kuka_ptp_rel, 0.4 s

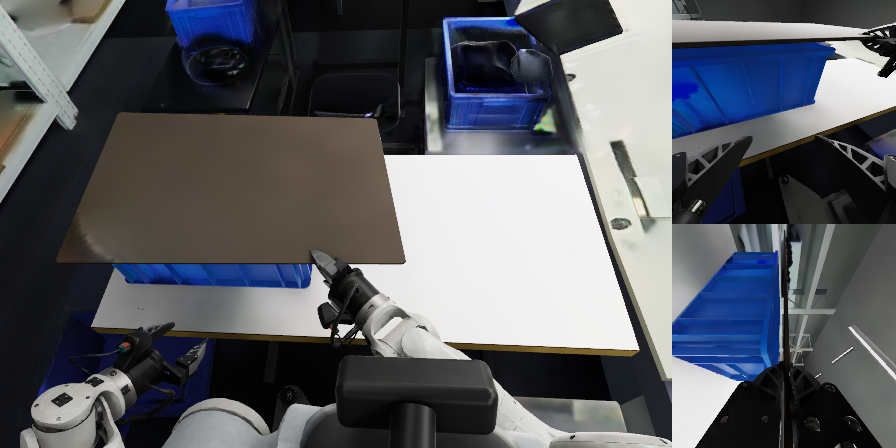R joints -83 -73 39 -112 -77 9 11, 399 153 221, 70 71 0, 0 0 100, 3. L joints 131 -76 -151 -121 -9 29 -72, 245 405 147, 75 -32 -57, -37 -93 4, 82. Camera -23 28 946, 56 10 -82, 7 -99 -8

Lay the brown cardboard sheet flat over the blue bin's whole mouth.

R: PTP_REL {A1 0.26, A2 -2.16, A3 -1.59, A4 2.00, A5 -1.55, A6 1.11, A7 -0.31}
R: GRIP(0.0)
